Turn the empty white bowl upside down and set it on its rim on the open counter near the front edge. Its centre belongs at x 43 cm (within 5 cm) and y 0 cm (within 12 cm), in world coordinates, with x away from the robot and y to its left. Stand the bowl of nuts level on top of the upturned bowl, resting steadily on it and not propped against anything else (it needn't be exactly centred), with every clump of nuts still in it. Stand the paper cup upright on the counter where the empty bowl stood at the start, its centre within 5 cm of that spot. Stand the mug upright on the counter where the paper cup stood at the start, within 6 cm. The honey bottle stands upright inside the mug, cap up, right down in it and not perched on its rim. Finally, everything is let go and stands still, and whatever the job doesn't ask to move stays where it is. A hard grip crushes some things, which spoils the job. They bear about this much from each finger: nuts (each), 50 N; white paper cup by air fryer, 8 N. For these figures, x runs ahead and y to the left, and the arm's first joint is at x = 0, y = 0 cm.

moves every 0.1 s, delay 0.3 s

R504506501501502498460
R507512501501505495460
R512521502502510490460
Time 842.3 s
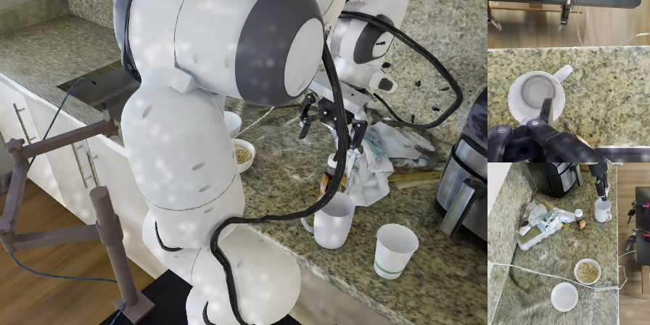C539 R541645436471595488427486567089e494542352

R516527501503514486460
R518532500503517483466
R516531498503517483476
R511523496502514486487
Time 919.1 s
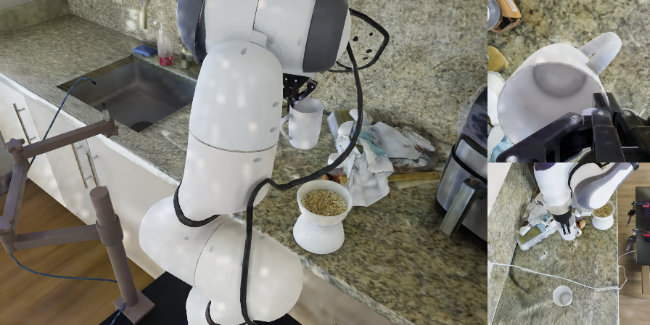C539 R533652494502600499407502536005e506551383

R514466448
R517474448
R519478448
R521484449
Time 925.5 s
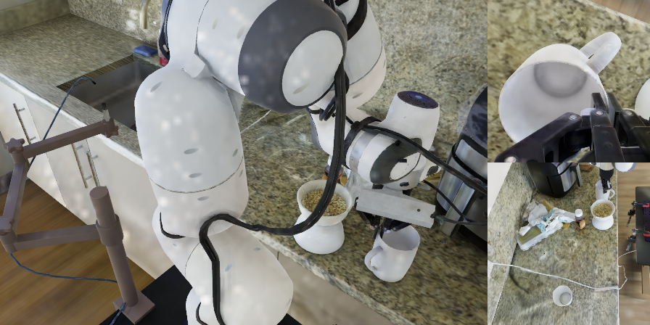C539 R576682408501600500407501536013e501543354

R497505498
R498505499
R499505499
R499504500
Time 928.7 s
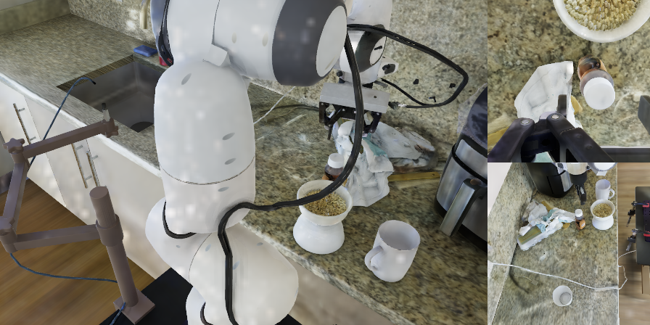C539 R562653458500600500406500534066e501544364

R504508511501502497500
R504508509501502497500
R504509508501501497500
R504509508501501497500
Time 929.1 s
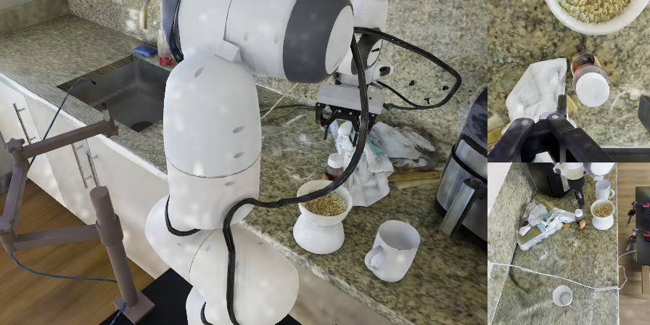C539 R560657461498600499406498535066e503545367

R505507507501501497500
R505504505501501497500
R505502504501502497500
R505500504501502497500
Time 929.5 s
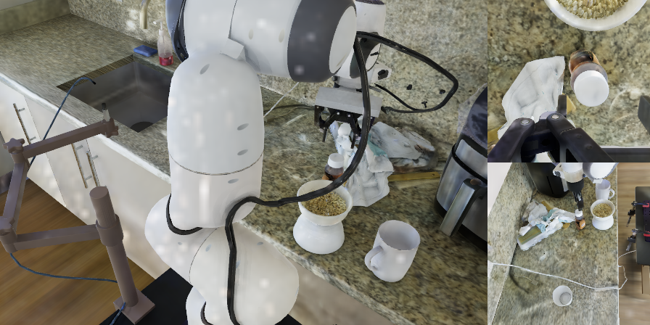C539 R560659463498600499406498535066e505546369

R505500504501502497500
R505500504501501497500
R504500502
R503501501
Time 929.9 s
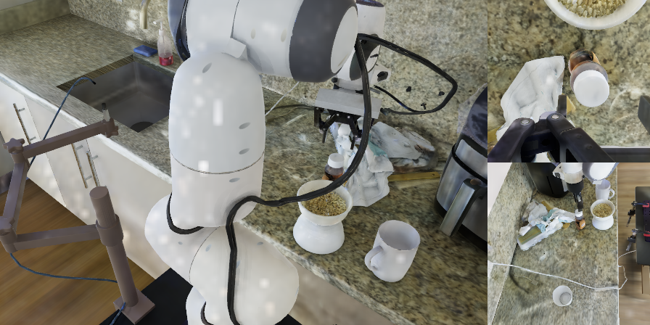C539 R560660463498600500406498535066e505546369

R502501500
hold
hold
hold
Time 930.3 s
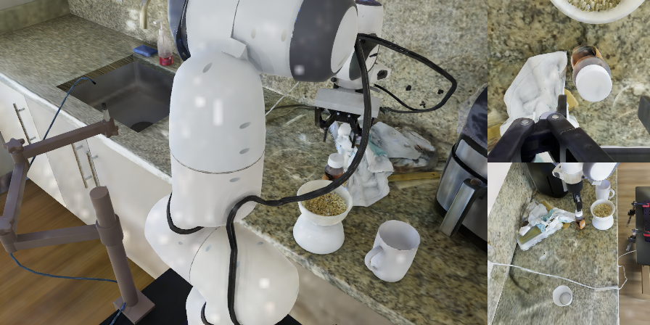C539 R561660464500600501406500535066e505546370

hold
hold
hold
hold
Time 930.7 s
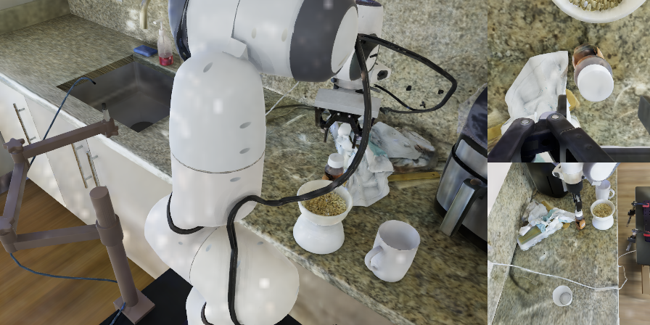C539 R561660464500600500407500536066e505546370

R500508499
R500516499
R500527499
R500536499
R500535499
R500531500
R500522500
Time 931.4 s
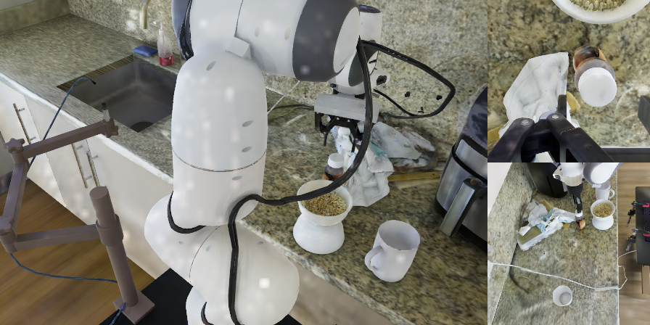C539 R561665464500600501406500535066e506547371

R500515501
R500507500
R500502500
hold
